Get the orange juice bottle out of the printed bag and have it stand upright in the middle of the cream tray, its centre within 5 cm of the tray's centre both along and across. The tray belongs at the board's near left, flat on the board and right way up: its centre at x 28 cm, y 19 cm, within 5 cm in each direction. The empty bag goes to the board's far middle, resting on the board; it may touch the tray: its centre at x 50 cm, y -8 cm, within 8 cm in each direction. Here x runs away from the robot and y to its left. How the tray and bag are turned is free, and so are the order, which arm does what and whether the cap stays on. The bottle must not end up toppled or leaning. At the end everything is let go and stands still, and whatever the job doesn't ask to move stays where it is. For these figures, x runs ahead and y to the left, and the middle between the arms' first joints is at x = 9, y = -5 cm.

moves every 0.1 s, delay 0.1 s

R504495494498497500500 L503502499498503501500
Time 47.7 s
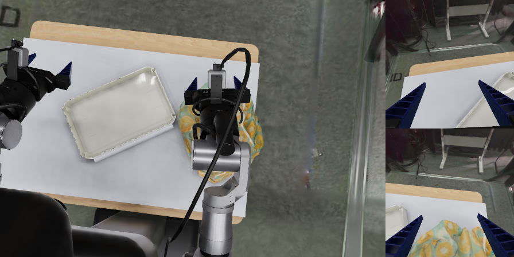C582 R516718315499557582600498502104e513680194 L404715327520555581597498477104e380682209

R509489487497495500500 L506505498496505501500
R521477475494490499500e555482490 L512509498492511503491e467494524
R527469464490486499500e571472488 L518513496488516504491e460490535
R536470457489484496500 L519514496488518507487
R537477454488483496500 L521515496488519507491
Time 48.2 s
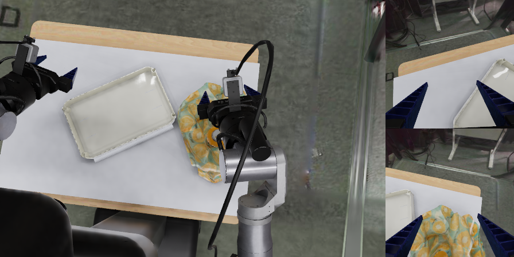C582 R524707300483568571597500523104e534670189 L410720325532568565590498457093e369679221

R541491449487483495500 L520515496488519508488
R543500448487482494500 L519515497488519509492
R540517450487484494500 L520515496488519510488
R537525455489486493500 L519515496489519511491
R530540460490488494500 L520515495491519512488
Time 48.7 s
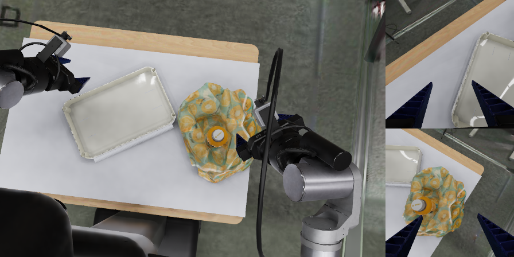C582 R542708277472582550586499551104e551655182 L419727322538584539573499432076e367674239

R526550465492490495500 L519516495491519512492
R521554468492491496500 L520515495492518512489
R520553470493491496500 L518514496493517512492
R514538479495494497500 L514510497495513509493
R509526485496497498500e505494501 L509507498497508506500
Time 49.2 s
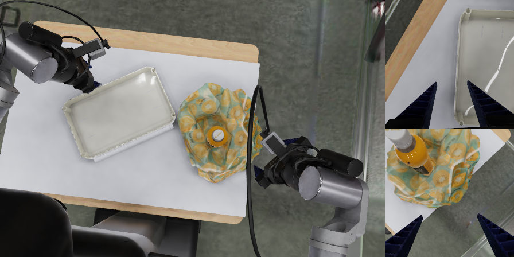C582 R554732261472590533575499566104e552653180 L428735320528595515548500412060e377668256

R504511495e506493501 L504503499498504503500
R502504496 L502501499
hold
hold
hold
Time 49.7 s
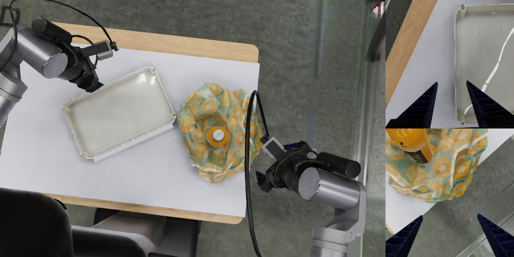C582 R556737259473591530573499568104e553652180 L430736320525596512543500410058e381666259

R499504499 L502506498500501500495
R498508500 L502512497500501500495
R496517500501500501500 L503523496500501500486
R494523501e501501505 L503532495500501501488
R493529501e502501508 L502533494499501501483
R494531501 L500530496499501500489
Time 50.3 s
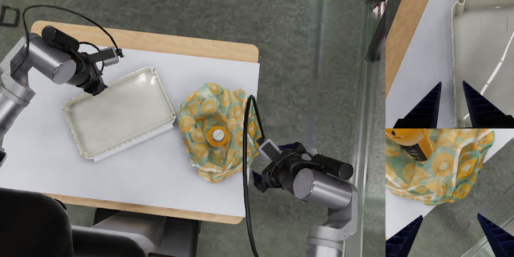C582 R554744259472591531573499568104e552654181 L432746319525596512541500409041e383668258

R492530503 L498521499500500500491
R491527504 L499513499
R489517507e503502512 L500507500500500500468
R486509508e507496510 L500504499500500500470e497497504
R484503510 L500501500500500500483e495496504
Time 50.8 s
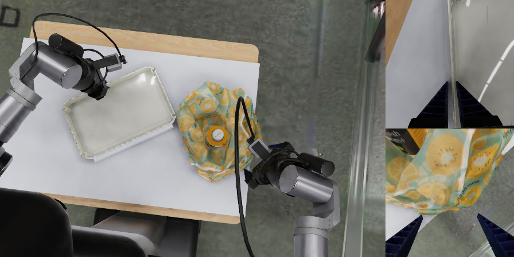C582 R550756261472591531574499568104e551657186 L432754318525596511541500409011e385668258

R480501511 L498500502
R477500513 L495500499501501501500
R475500513e502501510 L491499496501503501500
R476499515e503500512 L482500489500506501496
R476499514 L476500484499508500496
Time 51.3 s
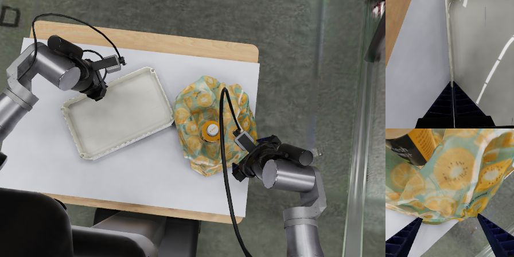C582 R540757266472591531574499568104e551658190 L430753317526596511538501407004e382668257

R475499515 L473501481500509500496
R473499515 L474499481500510500496
R474499515 L474500480500510501496
R474499515 L473500480500510501496
R474499515 L474501478500511500496
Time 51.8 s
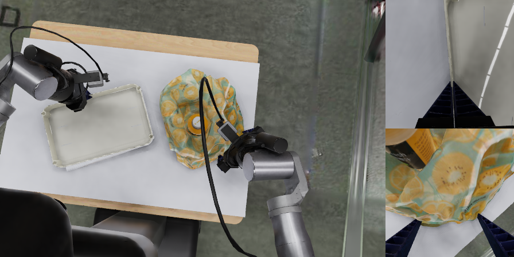C582 R529757272473591531573499568104e549661194 L418753307527596506521500402004e369669251

R474499514 L473501478500510500496
R474499514 L474500479500510500496
R474498514 L474500479500510500496e470488491
R474498515 L474500479500509500496e470484492
R474499515 L473501478500510501496
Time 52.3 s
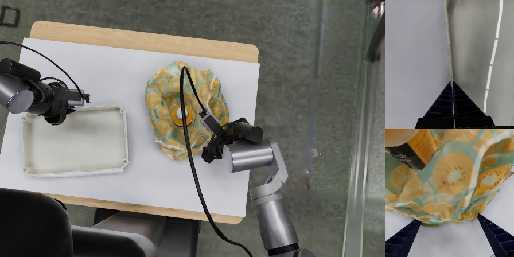C582 R518757279473591531573499568104e545666200 L405753296528596501503500400004e355666244

R475499515 L476502478500510501496
R475499514 L476502478500510500496
R475499514 L482501483500507500496e479482498
R475499514 L487501489500504501496e483481504
R475499514 L494500496501503501496
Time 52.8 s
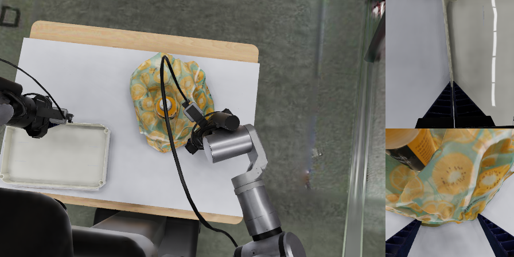C582 R506757285472591531573499568104e539670206 L394753286527596496488500401004e345659240

R475499514 L498500499
R476499514
R477499513 Le496489509
R483499510 Le495487511
R487500507
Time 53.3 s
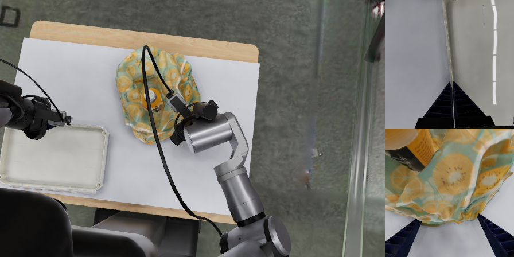C582 R495756292472591531573499568104e533673213 L393753286527596497487500401004e342655242

R494500503
R497500501
hold
hold
hold
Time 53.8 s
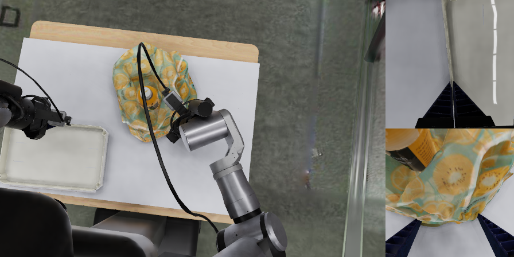C582 R493756293472591531573499568104e531674214 L393753286527596497486500401004e342654243

hold
hold
hold
R502498496 L500500500500500500527
R505496493 L500500500500500500527
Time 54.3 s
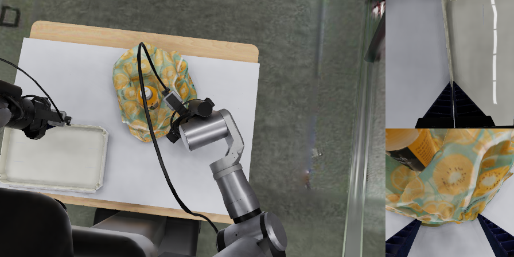C582 R493756293472591531573499568104e532673214 L393753286527596497486500401007e342653243

R514489488 L500493500500500500522
R521483485 L500486501500500500506e493485507
R526475485 L507474503500499498508e491480510
R527469486 L513466504500498497507
R528465489 L531468506499495493514
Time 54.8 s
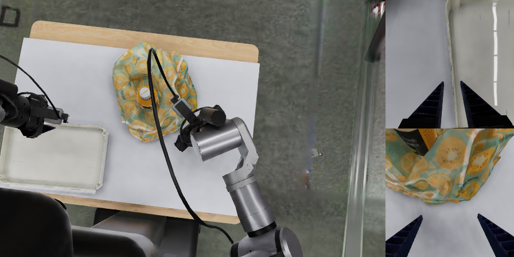C582 R501748285471591530573500568104e539670207 L394746286528596497488500401036e340649246

R529464488 L544472511499492490511
R528465489 L554475513500490488517
R527467490 L556477514500489488512
R520475493 L557478514500489488517
R515483496 L557478515501489488512
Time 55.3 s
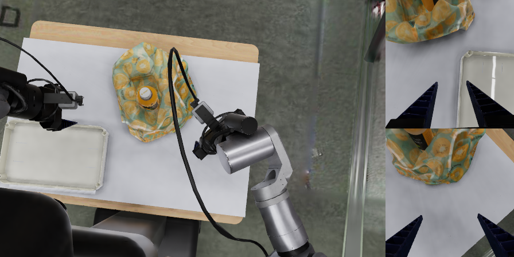C582 R513732279471591531573500568104e550661200 L418733292545589502506499400060e343651249

R507492498 L557477514502490487517
R504497500 L557477513502490487512
R502499500 L554478513502490488516
R502499500 L553479512503490488511
R502498501 L539484509502493491510e520518497
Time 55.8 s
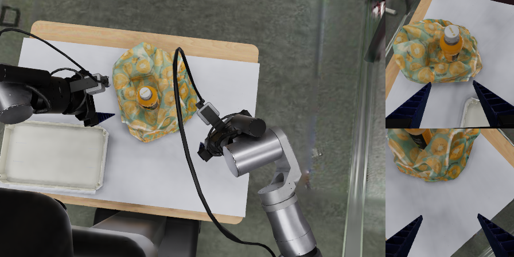C582 R516729279472591531573500568104e552659198 L445722300561578515525500403085e352658251

L526489504501496494505
L510496503500497498500
L504499500
hold
hold
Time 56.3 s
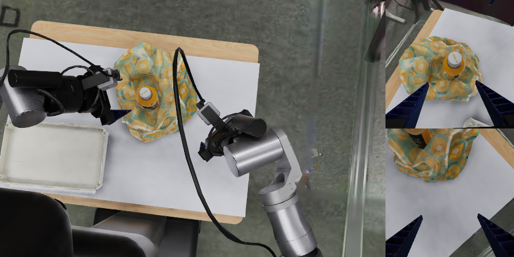C582 R516729279472591531573499568104e552659198 L454719302565573520531499405092e358663251

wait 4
L505504500
L510509500
L520519501500500500495
L526526502501500500495
L526528503500500500488
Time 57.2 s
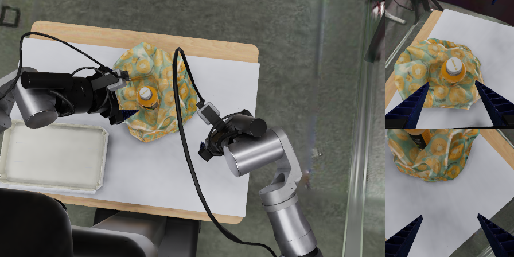C582 R516729279472591531573499568104e552659198 L462725302565573521531500405088e364666252

L522528504500500501490
L514520505500500501490
L508513502499500500495
L503506502500500500460
L502503500500501500460
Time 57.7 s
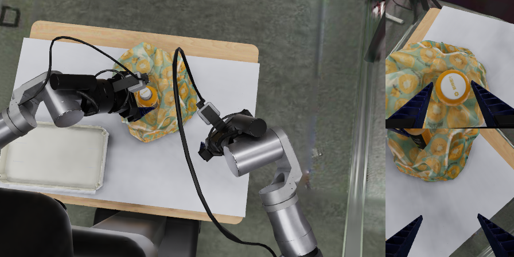C582 R516729279472591531573499568104e552659198 L469733304565573521531500405063e373669253

L500502500500501500468
L500502500500500500472
L499496500500500501472
L497490501500500501472
L497474504
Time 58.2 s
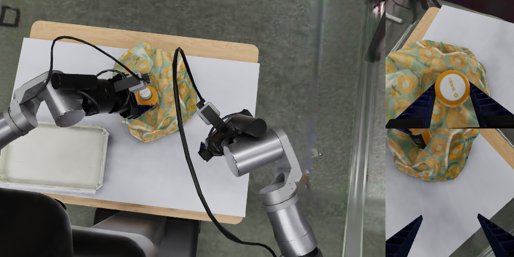C582 R516729279472591531573499568104e552659198 L469733304564574520531500405059e373669253

L498459507
L500449507
L501447504
L502458503e498493507
L502470502e500497504
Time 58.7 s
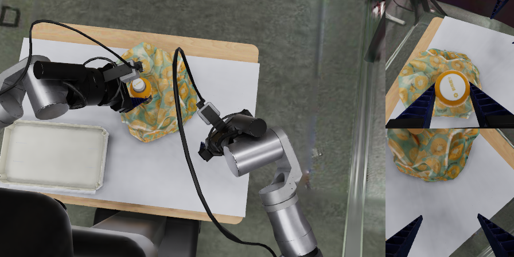C582 R516729279472591531573499568104e552659198 L467713305564574520531500405059e370664258

L502486500
L502494501
L501498502
L501498501
L501497501
L501497501
L501497501
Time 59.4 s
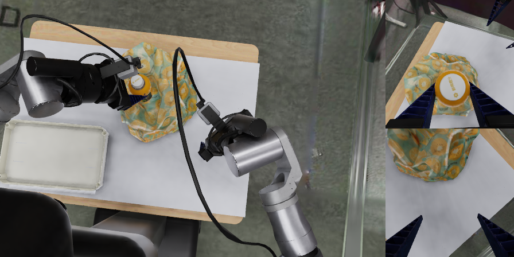C582 R516729279472591531573499568104e552659198 L467709305564574521531500405059e370663259

L501498501
hold
hold
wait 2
L493500496500499500490
L485500492500497500490
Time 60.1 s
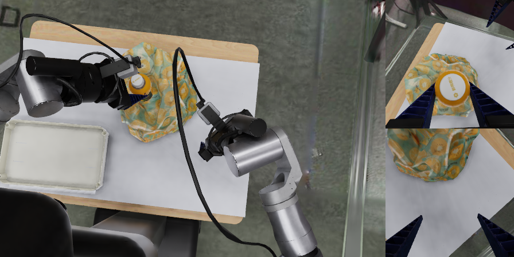C582 R516729279472591531573499568104e552659198 L467708306565573521531500405059e368663258

L469502483500494500490
L457502475499493500490
L448504469499492500490
L445503467500491500490
L444507465499491500490
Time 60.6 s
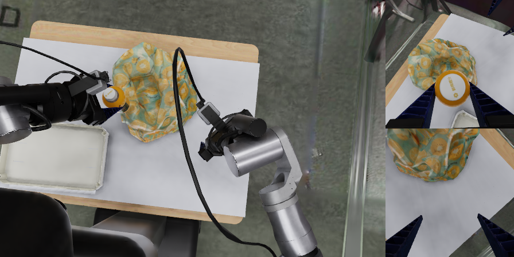C582 R516729279472591531573499568104e552659198 L448708296562573529542500409059e352663243

L445510465499491500490
L444515466499490500490e463477434
L445517466499490500490e469470433
L444520466499491500490
L444521466499491501490
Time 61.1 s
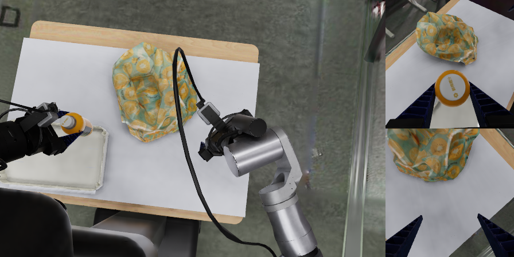C582 R516729279472591531573499568104e552659198 L418715278557572540557500418059e333650211

L445526467498491501490
L448530468498491501490
L455532473498492501490e499477472
L464530477498494501490
L478523486499496501490
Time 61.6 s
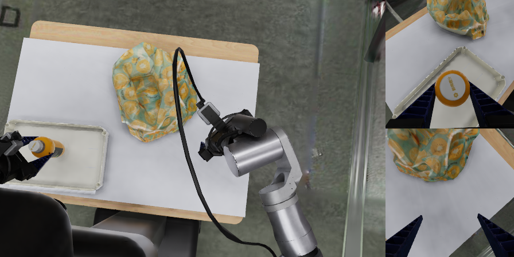C582 R516729279472591531573499568104e552659198 L397726266551572546567500426059e328635194

L488519489
L496511494
L498507497
L499504498
L498504497
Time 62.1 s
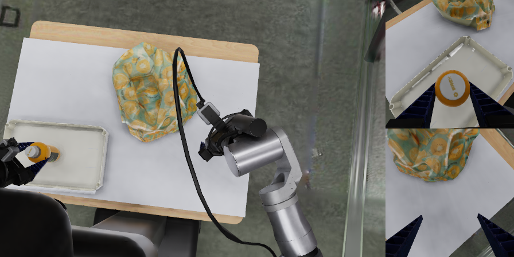C582 R516729279472591531573499568104e552659198 L393732264550572548569500427059e329635193

L498504496
L498504496
L498504496
L498504496
L498504496
L498504496
L498503496499499500535
L498503495498499500535
L496497494499500500528
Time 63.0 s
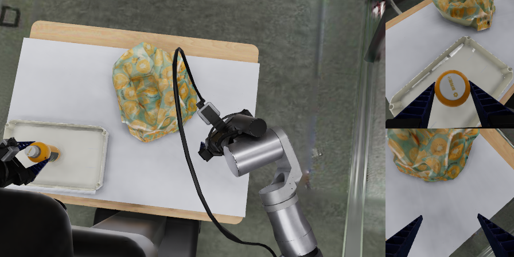C582 R516729279472591531573499568104e552659198 L392732264550572548569500428074e329634192

L496490494499500500509
L493477493
L490468490
L489464489
L489464488
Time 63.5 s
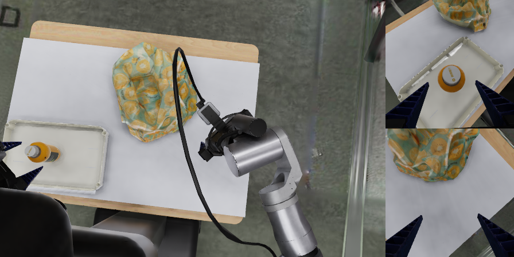C582 R516729279472591531573499568104e552659198 L388722260549573547569500428092e326623192

L492473491
L495482493
L498491497
L500497499
hold
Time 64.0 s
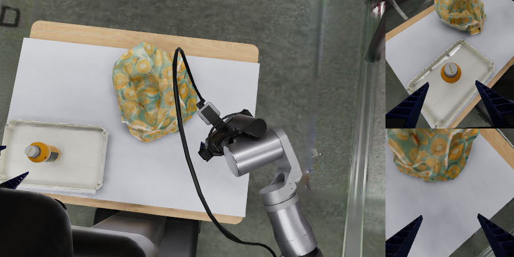C582 R516729279472591531573499568104e552659198 L385713256549573547569500428092e326608192

hold
hold
hold
hold
hold
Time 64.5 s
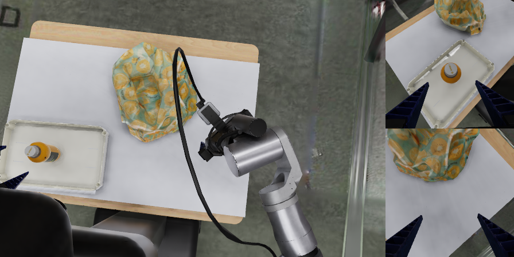C582 R516729279472591531573499568104e552659198 L385713257549573547569499428092e326608192

hold
hold
hold
hold
hold
